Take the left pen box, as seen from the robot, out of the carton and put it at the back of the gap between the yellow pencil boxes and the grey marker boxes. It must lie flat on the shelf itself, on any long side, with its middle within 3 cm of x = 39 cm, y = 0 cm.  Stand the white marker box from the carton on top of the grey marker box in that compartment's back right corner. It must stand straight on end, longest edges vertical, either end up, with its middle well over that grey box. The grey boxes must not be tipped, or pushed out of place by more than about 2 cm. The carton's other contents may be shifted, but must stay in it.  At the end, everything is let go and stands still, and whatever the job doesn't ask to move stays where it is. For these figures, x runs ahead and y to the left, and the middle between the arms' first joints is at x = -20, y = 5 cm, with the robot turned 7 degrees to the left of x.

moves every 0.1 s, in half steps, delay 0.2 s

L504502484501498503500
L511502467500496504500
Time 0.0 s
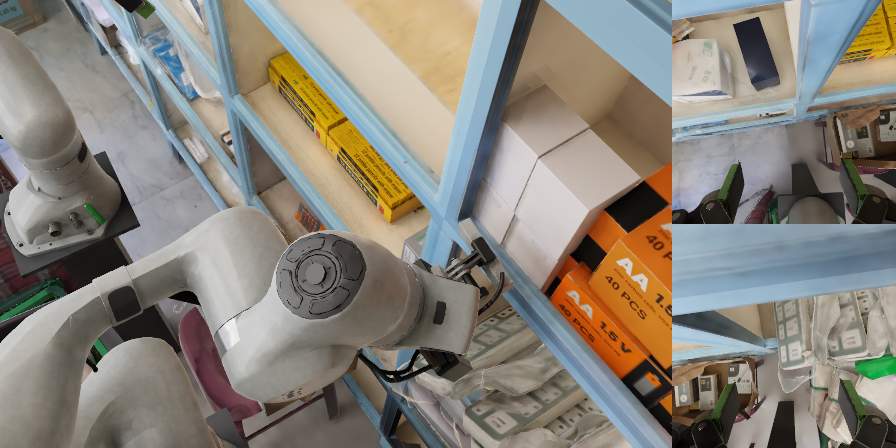C560 R531694327539589522548501412087e394650266 L421695469541588523548500412087e309683383

L525506422500492509500
L539508382499488513500
L550510351500484516500
L551508336502484517500
L550518338503486515500
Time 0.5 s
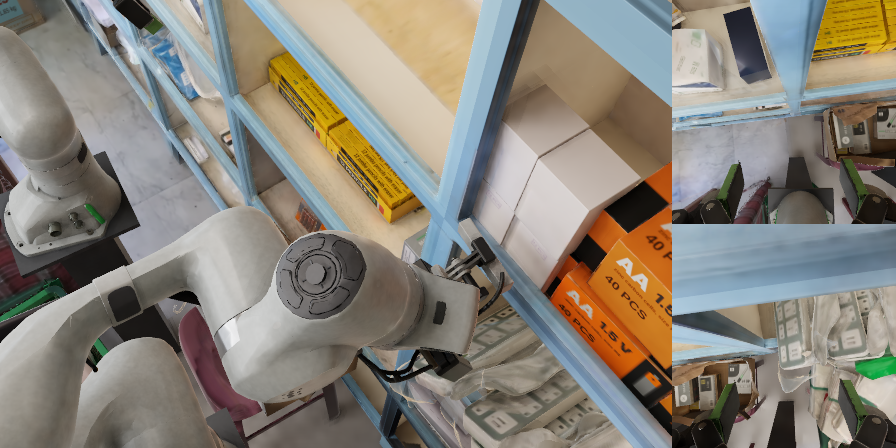C560 R531694327539589522548501412087e394650266 L425697459535591524552503415087e309683382

L549530344501488514500
L548552355498490512500e493454537
L548572362496492511500e494444540
L547594368495496509500
L548610373495500504500
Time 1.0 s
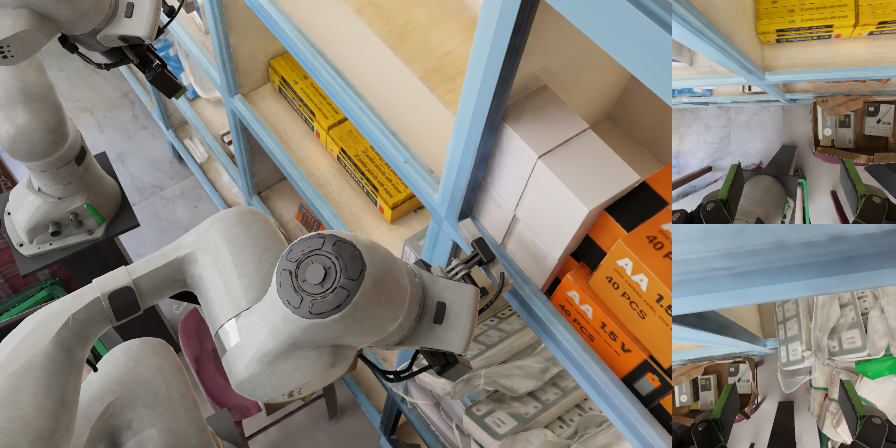C560 R531694327539589522548501412087e394650266 L435703431524592531559511420087e309682383

L548622382
L546630390
L544634394
L543634396
L537636402
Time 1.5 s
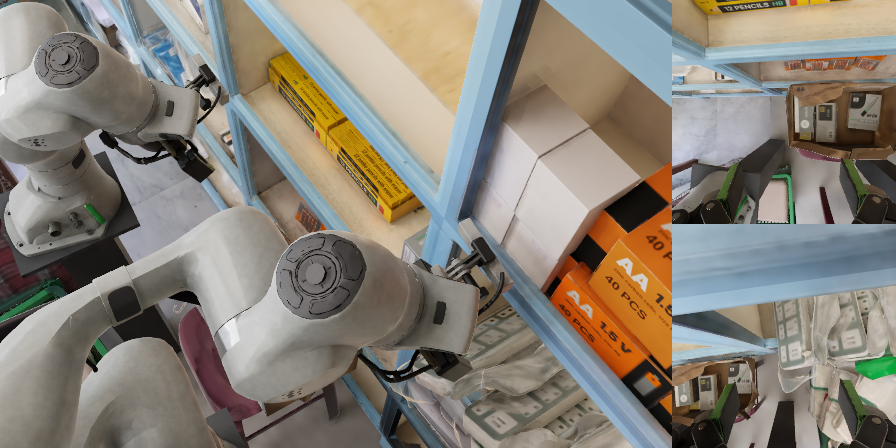C560 R531694327539589522548501412087e394650266 L444724409522593531560512421087e310676386

L533634409494500503500
L524632429494498503500
L520630449494498503500e568454456
L507630479494498503500e565462458
L499628502494498503500
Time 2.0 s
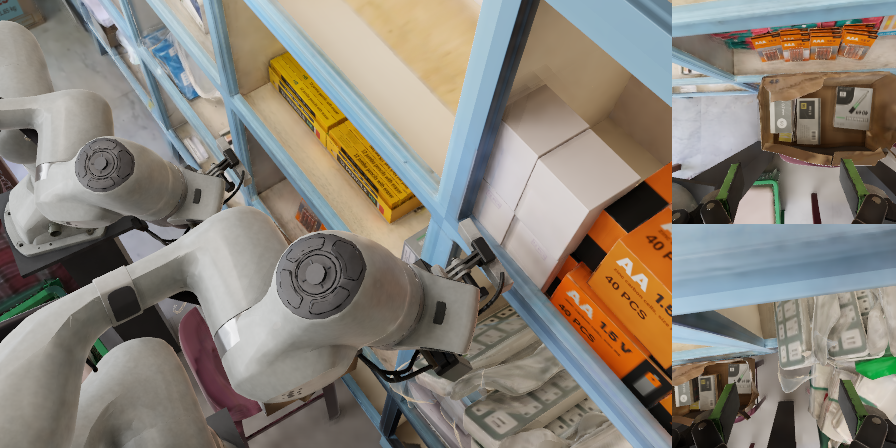C560 R531694327539589522548501412087e394650266 L450750393522592531559513420087e317668382

L488628521495500502500
L483628534495502502500
L478628543495504502500
L474628545496504502500e584494444
L475626544e587516435
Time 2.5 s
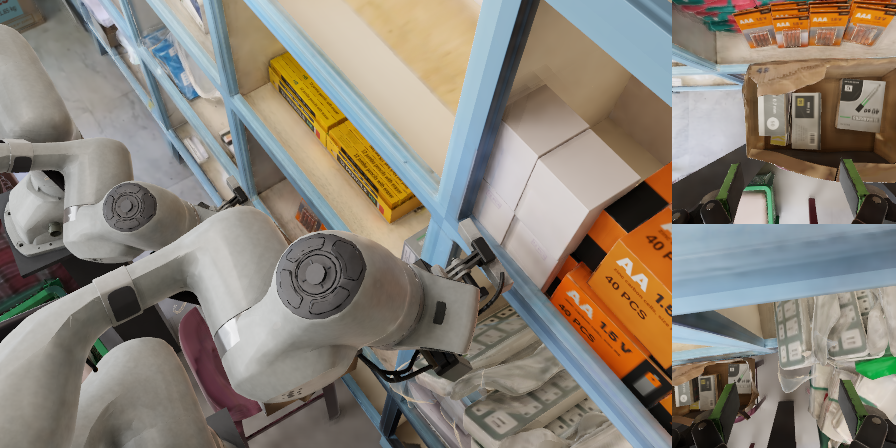C560 R531694327539589522548501412087e394650266 L449776394522593530560512420087e329664373

L478626543
L485624540
L490624538497504501500
L499622543
L506620550505506496500e500660443
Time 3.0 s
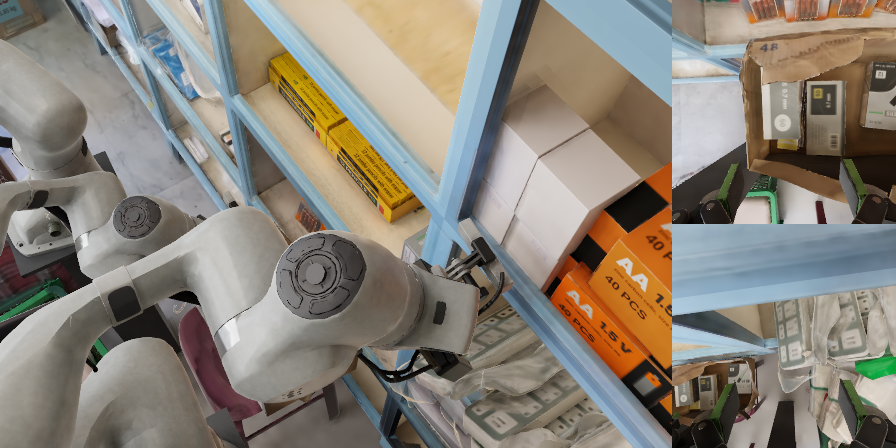C560 R531694327539589522548501412087e394650266 L440804402518595525559510420087e343671361

L513598546507506495500e484650459
L515576538507506495500
L521544528507506495500
L521520516505504496500
L517506507
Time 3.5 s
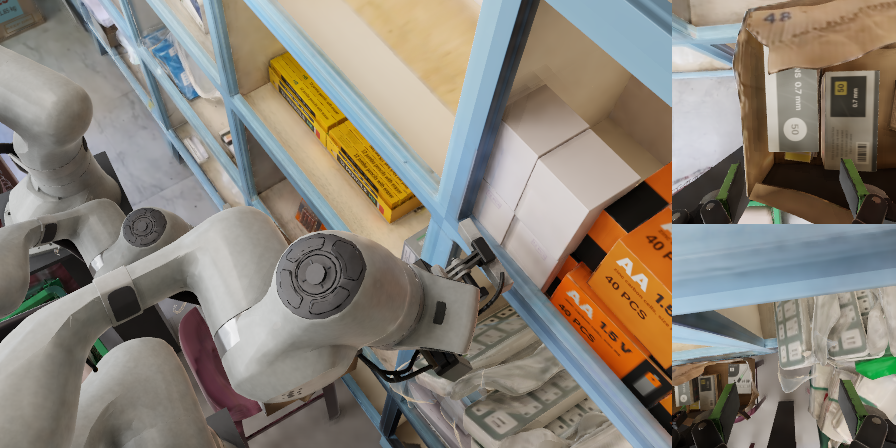C560 R531694327539589522548501412087e394650266 L438822408519594527558511420087e347687353

L510500503
L507498504
L507498504
L506498506
L506496506
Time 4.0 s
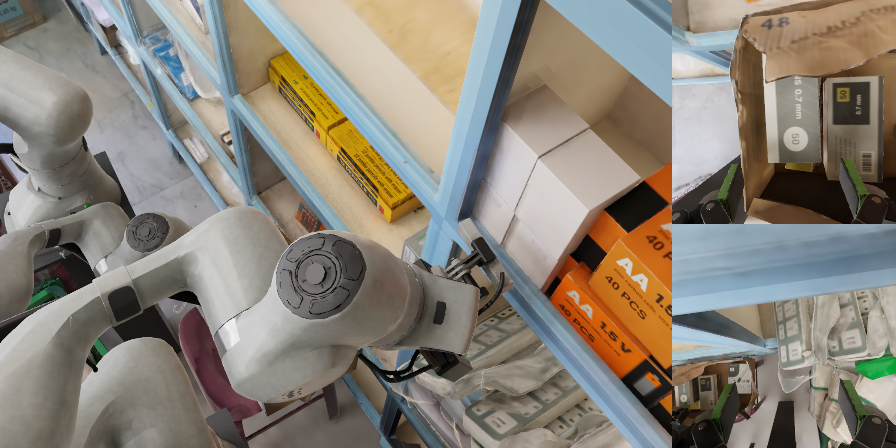C560 R531694327539589522548501412087e394650266 L440823408520594528558512419087e346692352

L506496506
L505496503
L502496501
hold
hold
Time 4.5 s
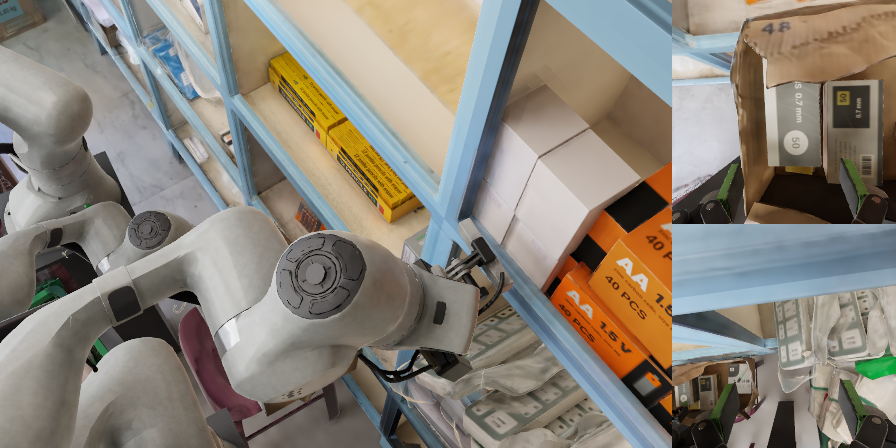C560 R531694327539589522548501412087e394650266 L441823409520594527558511419087e346693352

hold
hold
L498498503
hold
hold
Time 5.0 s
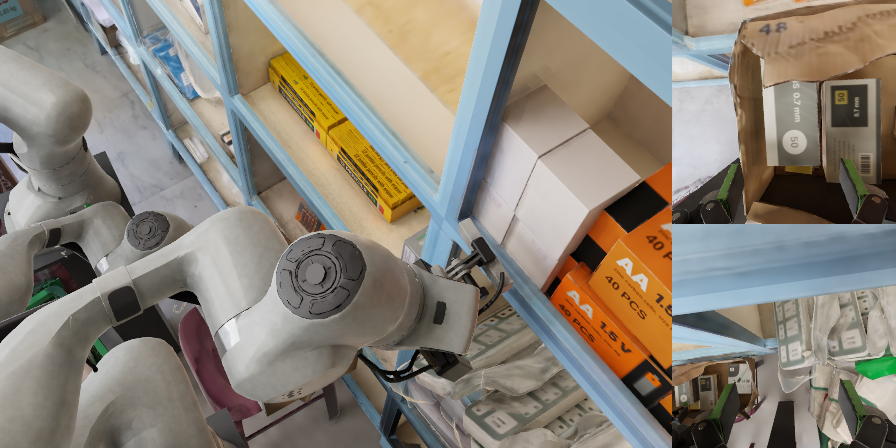C560 R531694327539589522548501412087e394650266 L441823409521594527557511419087e345693353

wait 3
L503512502
L509524505
L516548512
L524570518
L528578520
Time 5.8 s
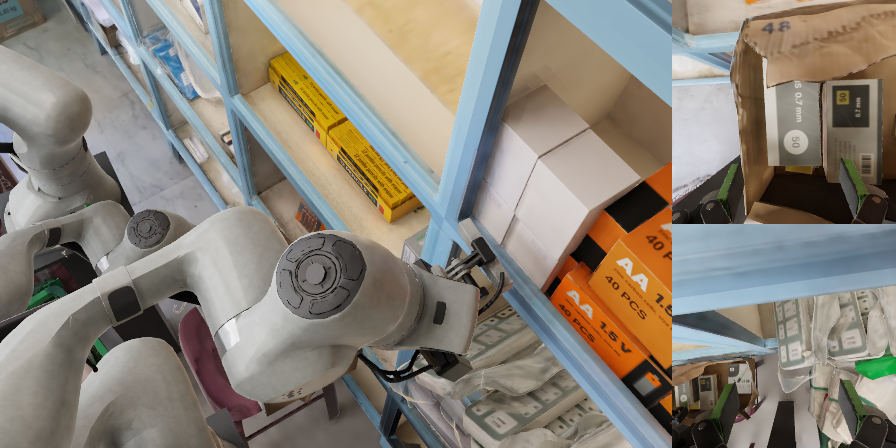C560 R531694327539589522548501412087e394650266 L440823409520594527558510419087e345694352

L530578524
L528570520
L523562516
L517556510
L513554505
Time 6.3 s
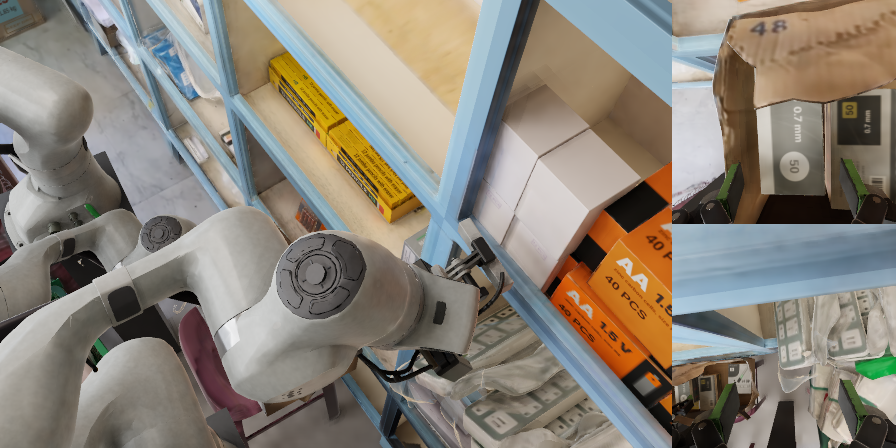C560 R531694327539589522548501412087e394650266 L444833412521594527558510419087e347706351

L510550503
L508546502e551518487
L505536503e548508488
L502526504
L503518502500500500460
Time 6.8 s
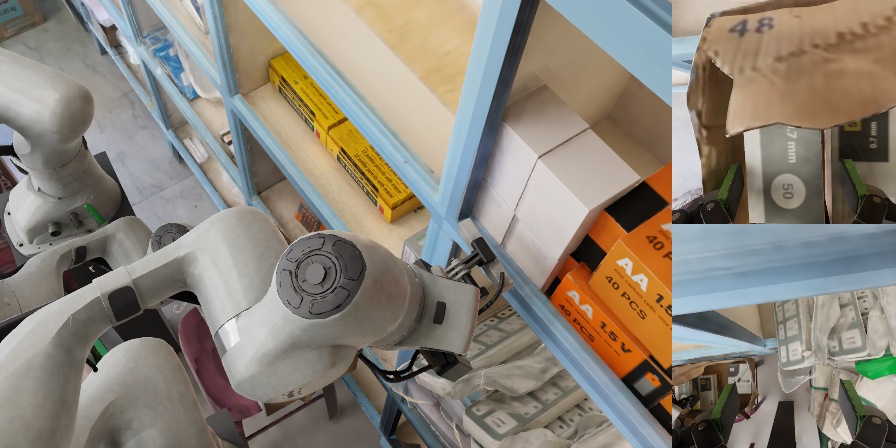C560 R531694327539589522548501412087e394650266 L447839412521594527557511419087e350713351

L502514501500500500460
L500512500501500498460
L498512499503500499460
L498512499502500501460
L498512499500498500460
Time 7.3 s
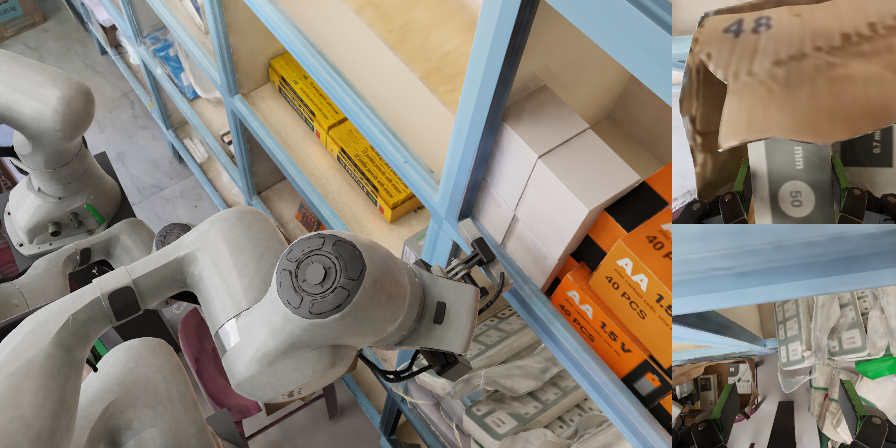C560 R531694327539589522548501412087e394650266 L447841413521594527557511419069e353714350

L497512498499498502460
L497512498
L497512498
L497512498
L495512497
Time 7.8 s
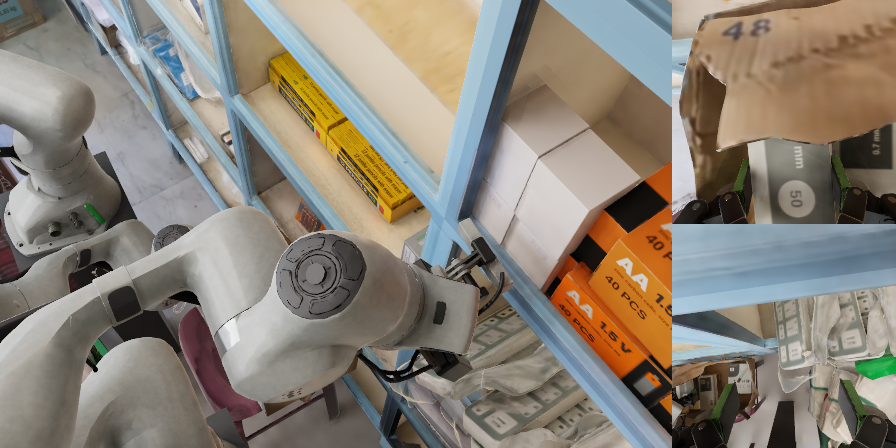C560 R531694327539589522548501412087e394650266 L448841413522594527557511419069e353713350

L495512497
L495512497
L495512497
L495512497
L495512497
L495512497
L495512497
L495512497
L495512497
L495512497
L495512497
L495512497
L495512497
L493500496494498506490
L491488495490498510490
L491466492483498518490
L487446490476496523490
L485426487472496525490
L478412485471496527490
L476410477472496525490
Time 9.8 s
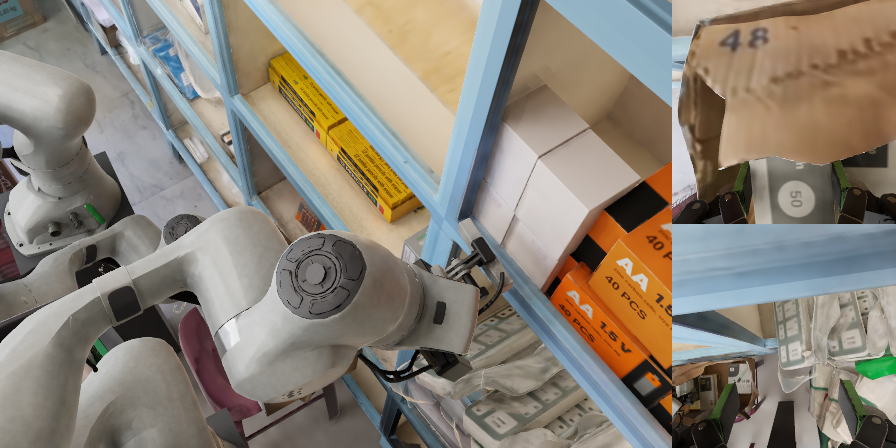C560 R531694327539589522548501412087e394650266 L449839413516596521556509418069e357711349

L478414469475496525490
L492434445481496517490
L507452426487496511490
L520468412490498506490
L530476407493496505490
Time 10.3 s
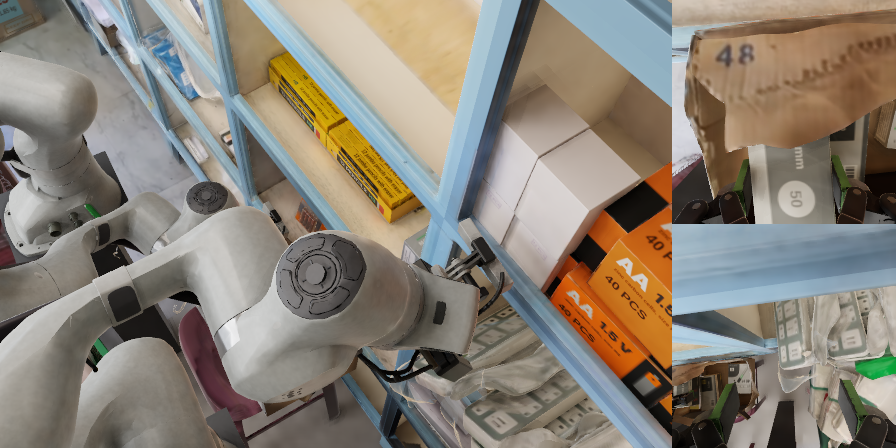C560 R531694327539589522548501412087e394650266 L451828407506600508556503417069e366699347

L539480407498496503490
L547480409
L553480410
L556478412503496499490
L561478417504496498490
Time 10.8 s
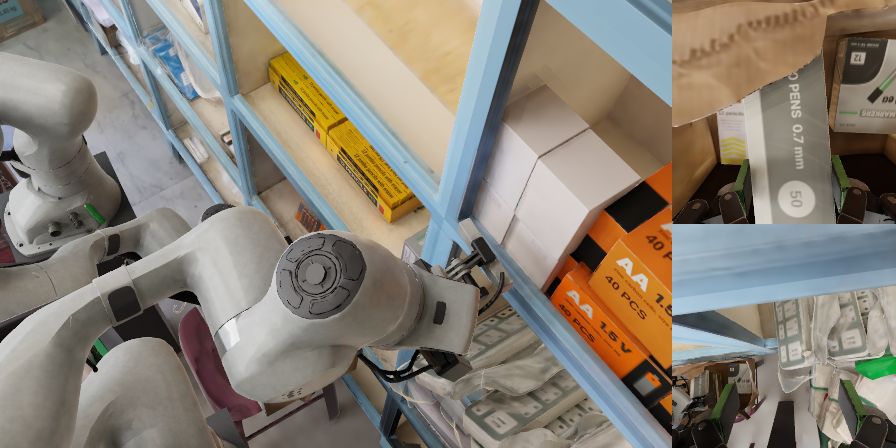C560 R531694327539589522548501412087e394650266 L458827389504600502556500417069e367694348

L563480421505496498490e508510498
L559458441508494498490e496502500
L555436460510496494490
L546406484513496489490
L534382501516496488490
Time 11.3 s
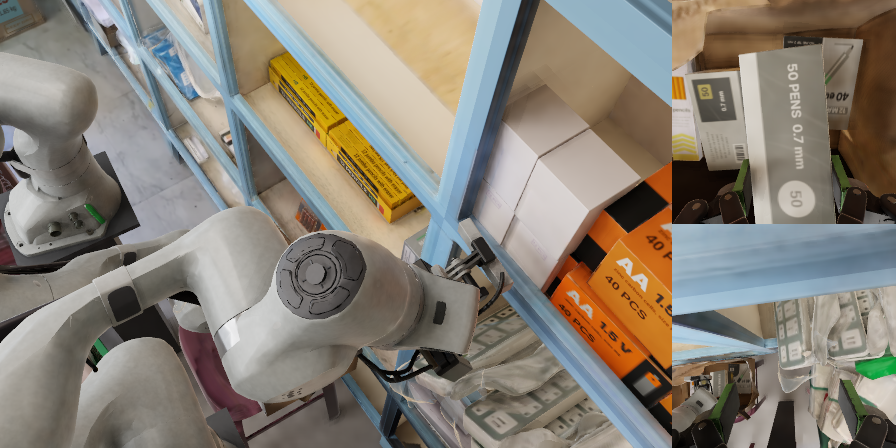C560 R531694327539589522548501412087e394650266 L469823371506600502556498417069e367693348

L519360504516496488490
L505344503513496489490
L491330500509494492490
L480320498507494495490
L475316500506492497490
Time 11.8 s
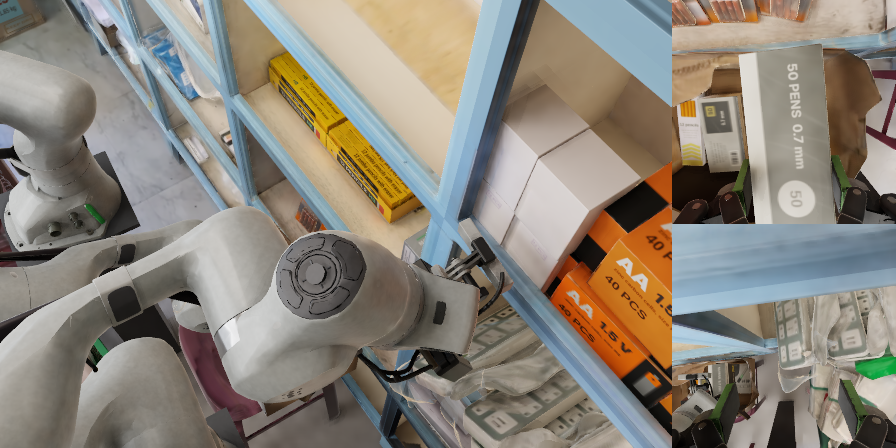C560 R531694327539589522548501412087e394650266 L478804370515598509555499416069e362689349

L473316499505492496490e419426546
L475318500505492496490
L478320502505492496490
L484326505507494495490
L490330506507494495490
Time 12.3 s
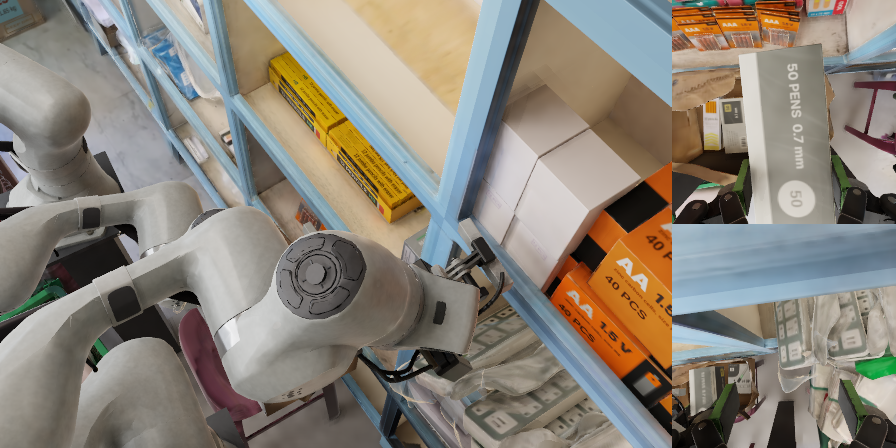C560 R531694327539589522548501412087e394650266 L479771366521597513555499416069e350678355

L516356509507492495490
L541378509507492495490
L570408514506492497490
L590428519508492498490
L583448519507492499490
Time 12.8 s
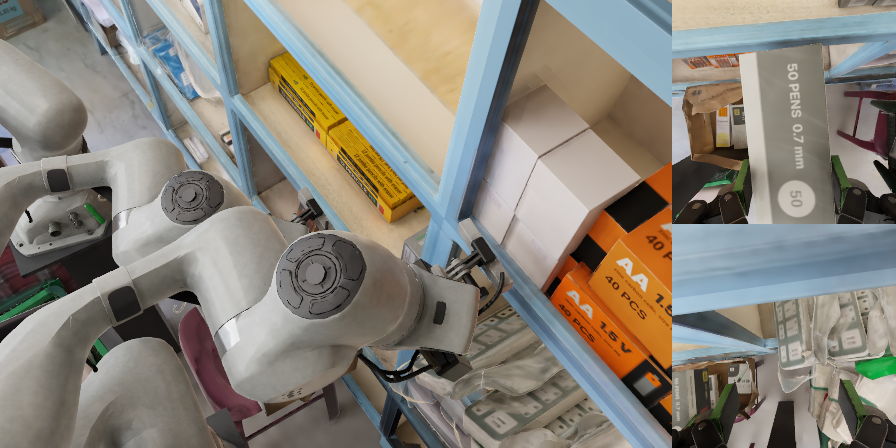C560 R531694327539589522548501412087e394650266 L482744364526595515554498416069e345673358

L567458520506492501490
L536472513503494502490
L513478510
L498482508
L491484508
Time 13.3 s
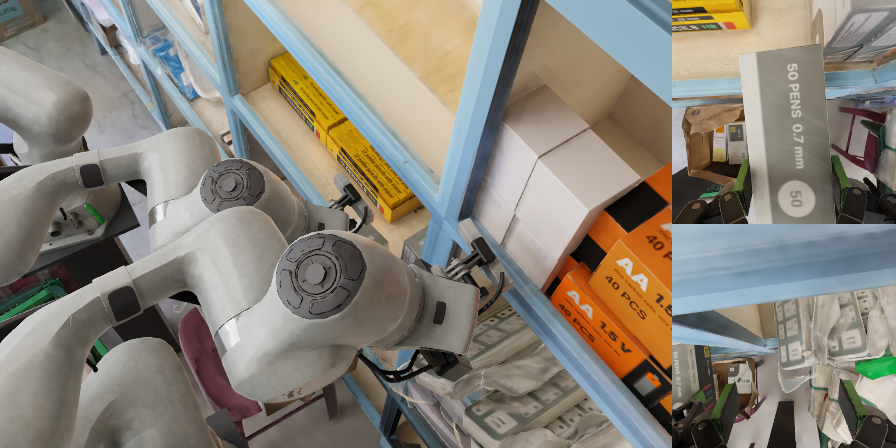C560 R531694327539589522548501412087e394650266 L496737366528594517557498418069e357673355

L492484509
L491484511
L493484508
L494486503
L495490502
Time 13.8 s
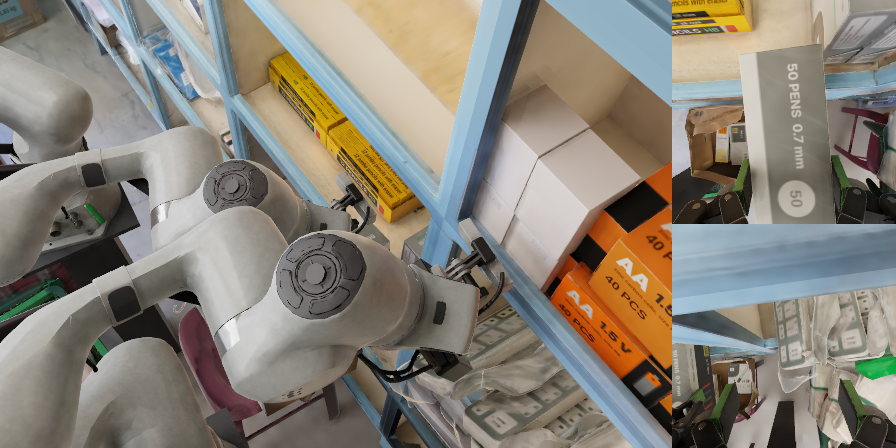C560 R531694327539589522548501412087e394650266 L496737367527594519557500417069e357672355

L496494500
hold
hold
hold
hold
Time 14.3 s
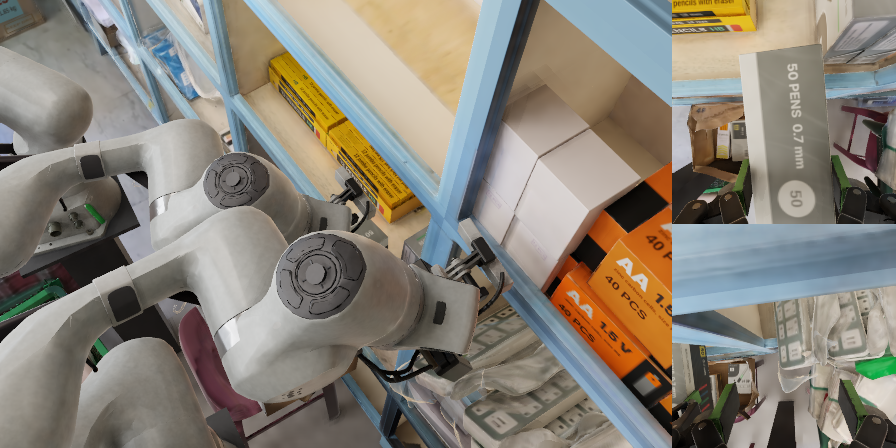C560 R531694327539589522548501412087e394650266 L495735367526595518558500418069e357670356

hold
L500502504
L500502504
L500502504
L500502504
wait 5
L512502507503502499490
L522504515
L542508528504504500490
L560512541504506500490
L576516548506508501490
L585516545504510500490
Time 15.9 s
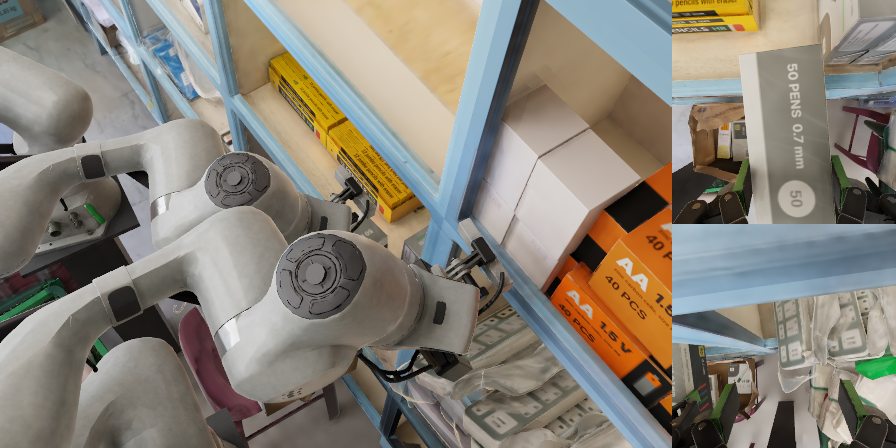C560 R531694327539589522548501412087e394650266 L496736370526595519558501419069e360670356

L582514535502510501490
L574512523500508500490
L566512514497508501490
L561510509496508500490
L554510505494508499490
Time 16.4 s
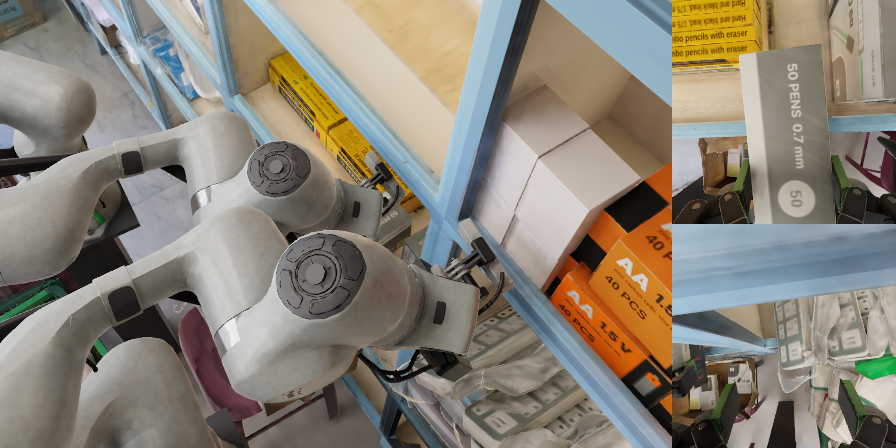C560 R531694327539589522548501412087e394650266 L507739379525594524557505418069e370671354

L554508510494506499490
L548506509495506497490
L543504508493506496490
L541504509493506496490
L538504510493506496490
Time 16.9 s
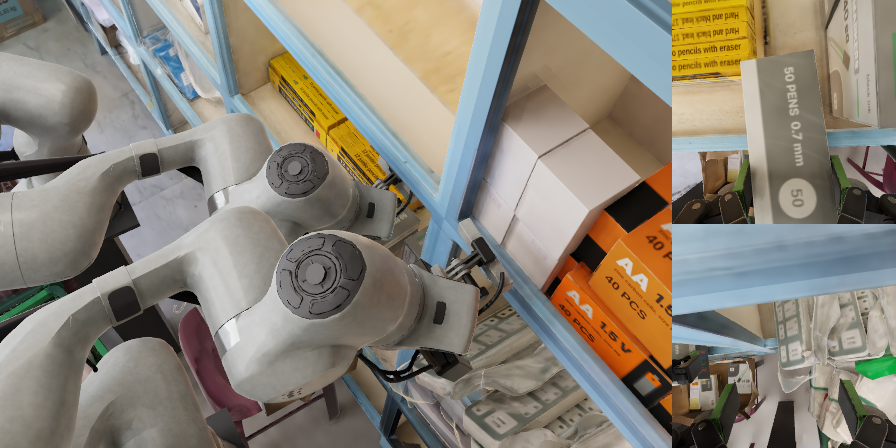C560 R531694327539589522548501412087e394650266 L510740379525594524556506418069e374671354

L538504510493506496490
L538504510493506496490
L535504511495504497490
L534504510495504497490
L534504510497504498490
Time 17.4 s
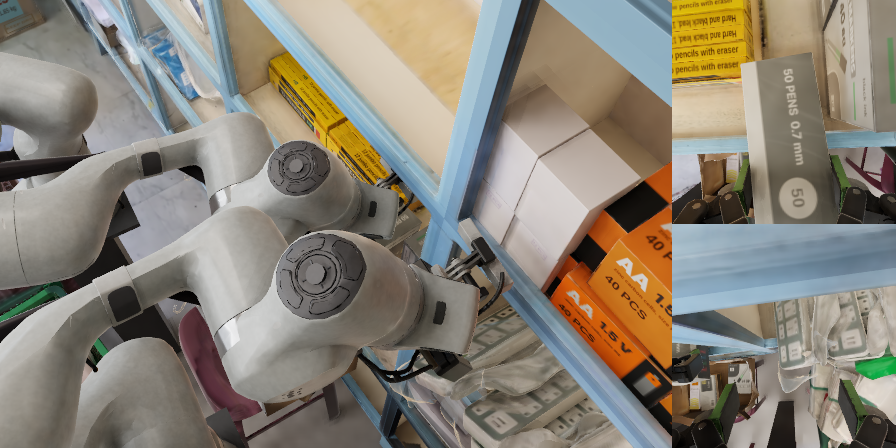C560 R531694327539589522548501412087e394650266 L510740379525594523556505417069e374671354

L534504510497504498490
L532506509497504498490
L532506509497504498490
L531506511497504498490
L531504511497504498490
L531504511497504498490
L531504511497504498490
L531504511497504498490
L524502502498508496490
L516500493498510496490
L506496485499512497490
L499494477500514496490
L498492478498512495490
L497494480498508496490
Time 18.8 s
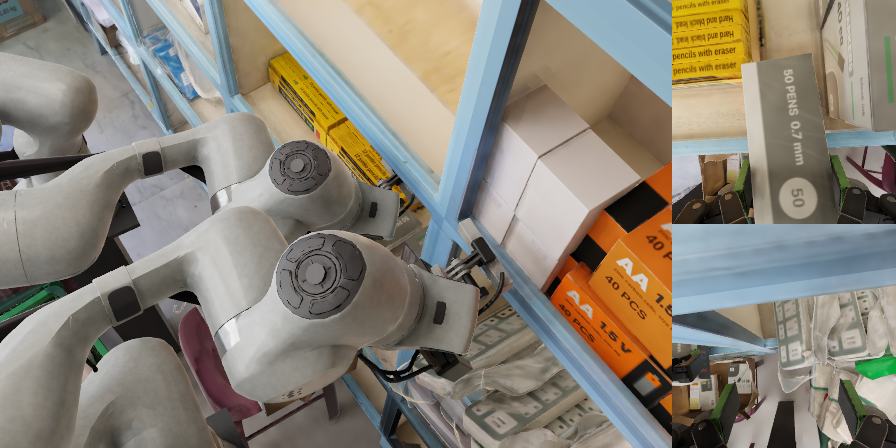C560 R531694327539589522548501412087e394650266 L511740379526594523554506416069e374671354

L499498490497506498490
L504500498
L512502502
L519504506
L524504507
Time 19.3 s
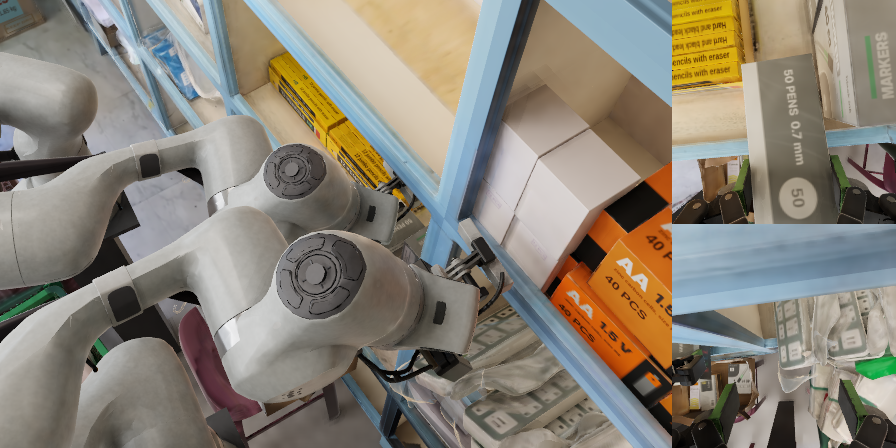C560 R531694327539589522548501412087e394650266 L511740378528593523552506415069e374671354

L527504506
L523502497494504499490
L517500491493504501490
L510498487493504501490
L509498484493502501490
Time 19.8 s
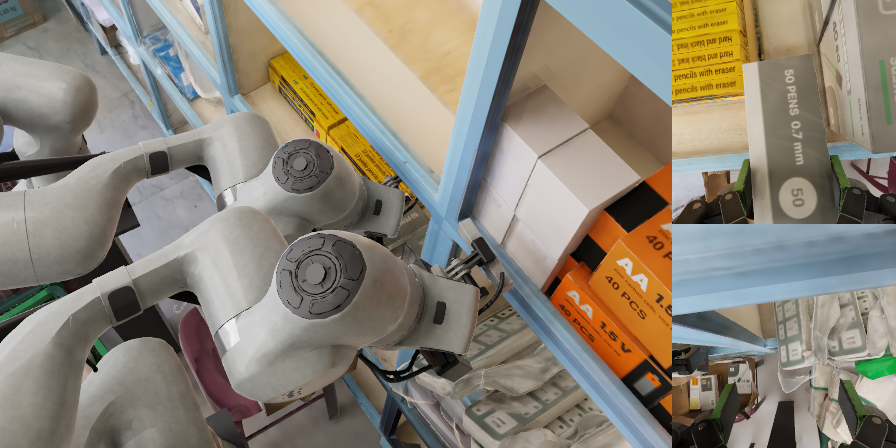C560 R531694327539589522548501412087e394650266 L514740382528593524552506415068e376671354

L507498483493502501490
L507498483493502501490
L507498483493502501490
L503500486495502502490
L501500489
L499500493
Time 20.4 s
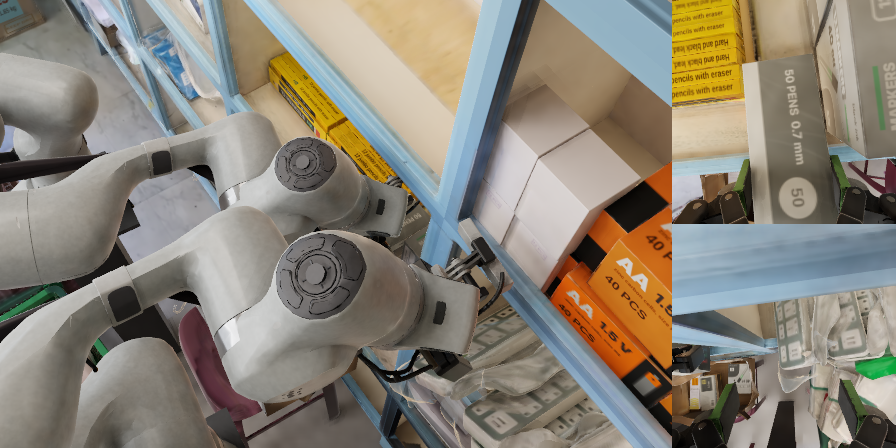C560 R531694327539589522548501412087e394650266 L515740381528593522551505414068e377671354

L498500496
hold
hold
hold
hold
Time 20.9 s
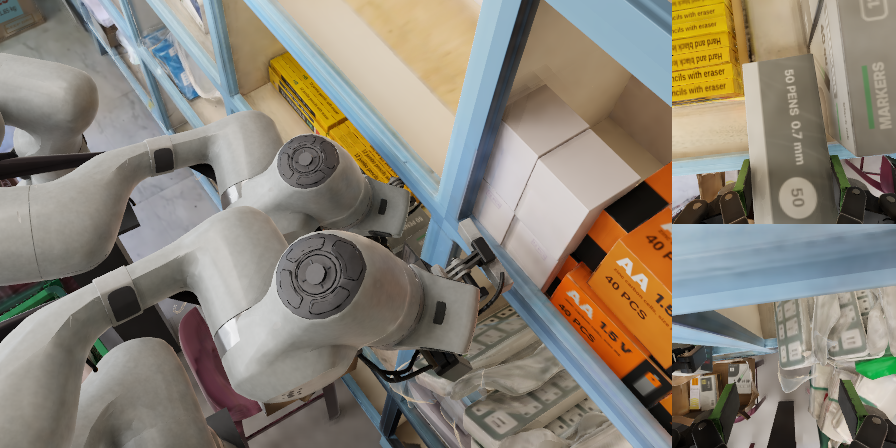C560 R531694327539589522548501412087e394650266 L516740380528594521551504414068e378670355

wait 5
L499500502501500498515
L499500502501500498515
L499500502501500498515
L499500502501500498512
hold
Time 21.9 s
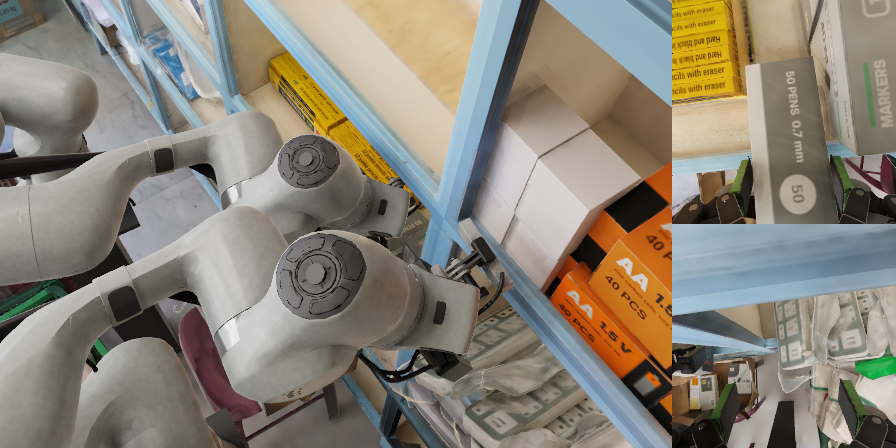C560 R531694327539589522548501412087e394650266 L515740380528594520551504414078e378670355

hold
hold
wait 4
L492494498
L483486493
L465468480
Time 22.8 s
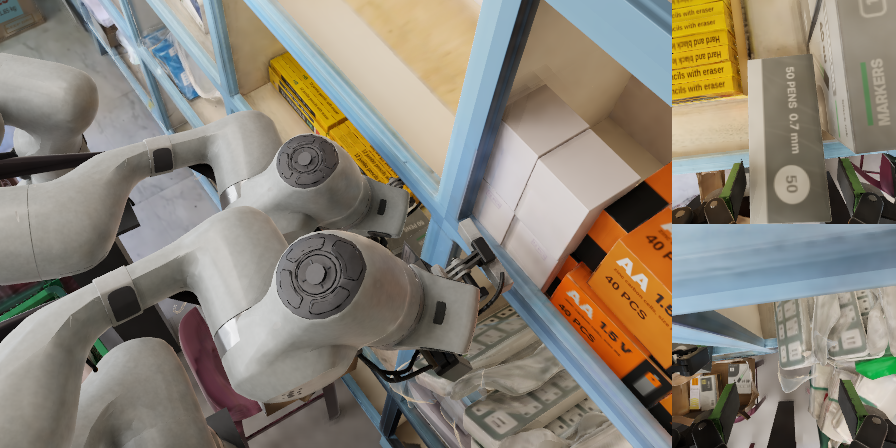C560 R531694327539589522548501412087e394650266 L515740379528594520550504414084e376669355

L450452470
L432460462498494492500
L419476456496486486500
L413500458495480476489
L417516460494476467489
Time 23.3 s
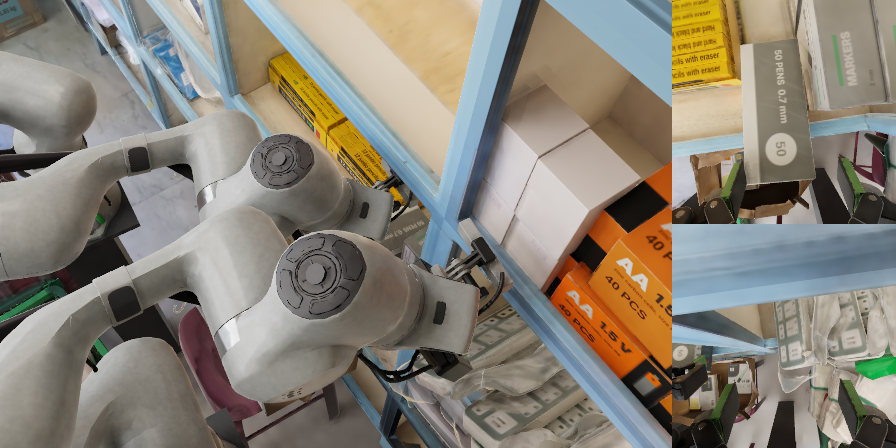C560 R531694327539589522548501412087e394650266 L509734373531593518549500413084e369669355

L443528479490472457472
L466532499488470452482
L488538514487468449464
L498542520487468449479
L504542518487468454465
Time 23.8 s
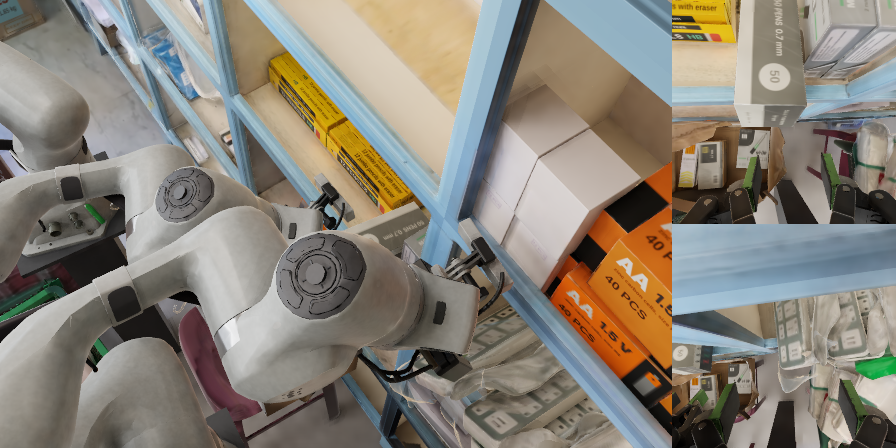C560 R531694327539589522548501412087e394650266 L497737364550586513557480420056e347677356

L503542515486470455480
L510534515490476469481
L515528518493484480500
L521520519496490491500e520510488
L528518520497492498500e536488486
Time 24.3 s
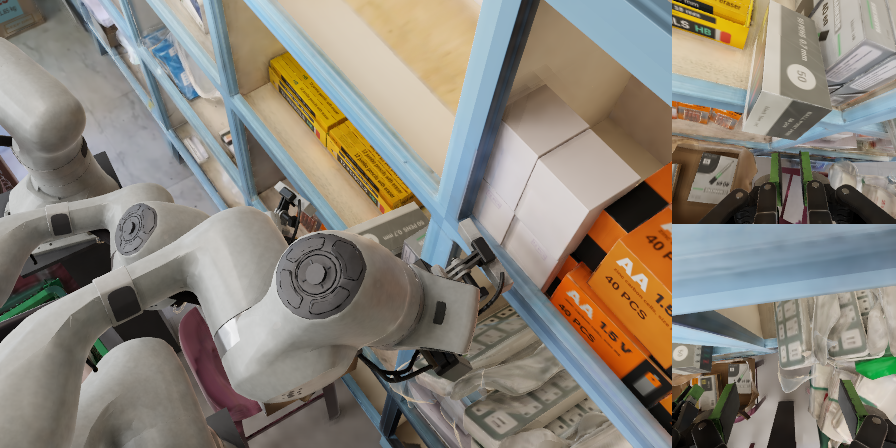C560 R531694327539589522548501412087e394650266 L498743366570570515558456432018e338692356

L534522521498494503500
L538528522496496507500
L548530520496500507500
L554532522496504507500
L561534523498506508500
